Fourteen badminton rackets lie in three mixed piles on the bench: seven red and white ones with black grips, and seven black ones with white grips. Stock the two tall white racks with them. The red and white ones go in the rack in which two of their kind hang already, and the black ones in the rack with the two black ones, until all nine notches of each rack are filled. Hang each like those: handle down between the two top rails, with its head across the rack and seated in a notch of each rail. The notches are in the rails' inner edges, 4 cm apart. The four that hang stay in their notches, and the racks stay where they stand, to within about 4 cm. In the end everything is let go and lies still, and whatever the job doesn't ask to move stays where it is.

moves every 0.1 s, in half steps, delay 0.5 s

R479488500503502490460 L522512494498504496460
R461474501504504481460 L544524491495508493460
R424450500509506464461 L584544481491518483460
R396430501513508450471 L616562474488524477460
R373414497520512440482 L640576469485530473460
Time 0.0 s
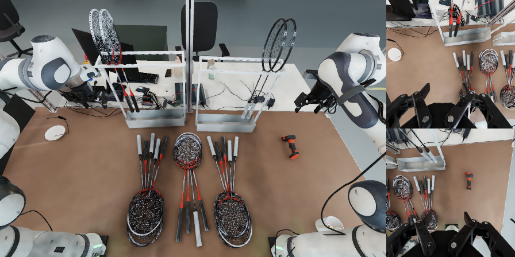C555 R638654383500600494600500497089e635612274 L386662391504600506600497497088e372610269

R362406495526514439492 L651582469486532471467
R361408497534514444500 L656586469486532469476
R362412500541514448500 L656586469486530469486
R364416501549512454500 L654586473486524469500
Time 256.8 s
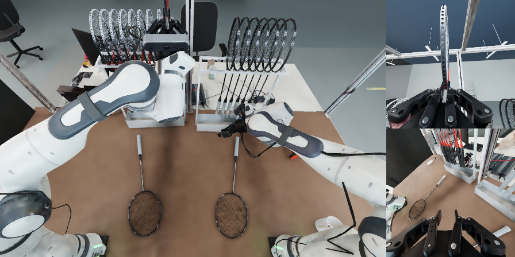C555 R543695378440578518560529575041e627609262 L481560408494453588600502508010e393617279

R571616488472558472500 L494614596471502490490
R572600483475558472500 L493616593468502491490
R571590481477560471500 L494618591467500493490
R568586477478558469500 L494616579467500493490
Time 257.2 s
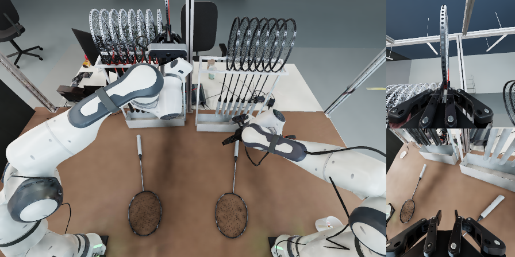C555 R554717376457589515581531550041e625611267 L479578424494461592600504508010e394621286

R568588474481558468500 L495614569469500494490
R559606474482550471500 L495608550472500493490
R551624476483542477500 L494602538473502494490
R535632483487530483500 L496590523480502495490
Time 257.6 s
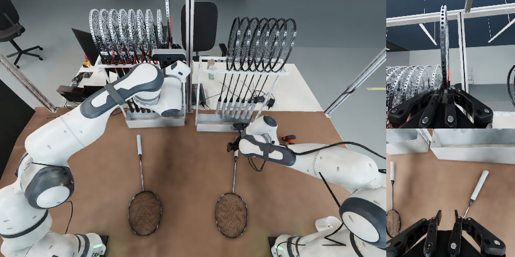C555 R566734373476596510596522520041e623612272 L477597438494475597600502507010e395627294

R522634494491520488500 L498578512484502496490
R511616501495512493500 L500566504489500496490
R503596506498508496500 L502558497491500495490
R499560511 L502538492494500494490
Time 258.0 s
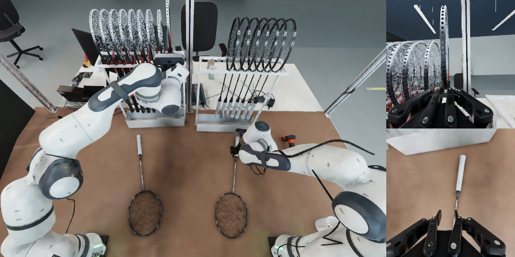C555 R576746369494600506599507491041e621614276 L475615448493489599600502508010e396632300

R498532512 L499524490495500493490
R497512514 L496512491497500494490
R495506513 L495506493497498494490
R496506511 L496506491497498494490
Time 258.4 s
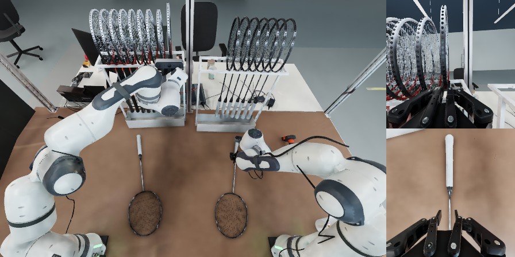C555 R580764366501600501598500481041e616619285 L475626451493496600600503507010e396634302

R498506508 L496506491497500494490
R499508506 L496506491
R500508504 L496502491
R499506502 L498500492
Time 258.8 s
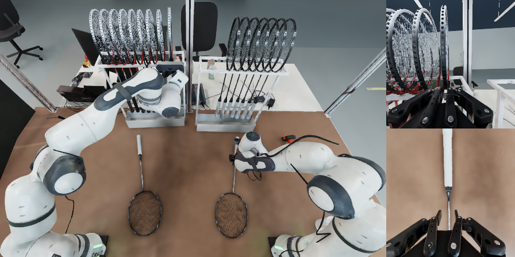C555 R580769367501600501598499480041e614622288 L475629451494497600600503507010e396634303

L497500494
L498498496
hold
hold
